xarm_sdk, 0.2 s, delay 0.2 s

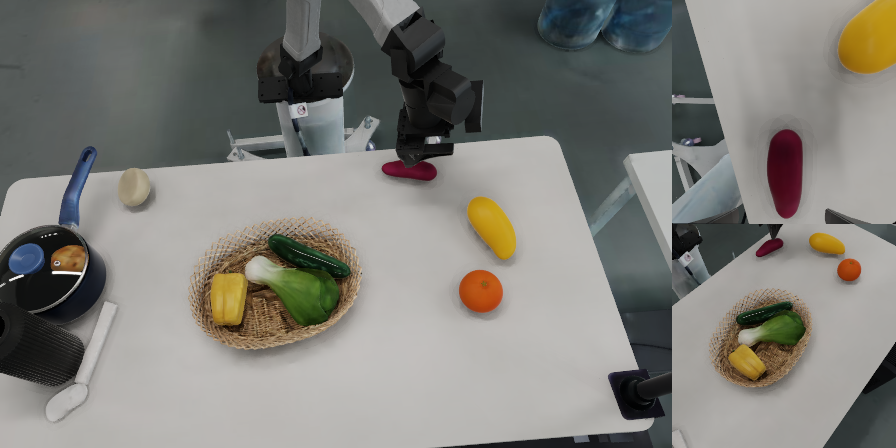R 258 219 92, 4 26 -96, 97 -23 -2, 74. Camera 826 75 879, -46 -1 -89, 5 100 -4
arm.set_servo_cartesian([258.4, 219.0, 91.7, -178.7, -15.2, 76.3])
arm.set_gripper_position(849)

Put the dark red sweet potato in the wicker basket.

arm.set_servo_cartesian([255.2, 218.4, 83.5, -179.0, -14.3, 77.8])
arm.set_gripper_position(850)
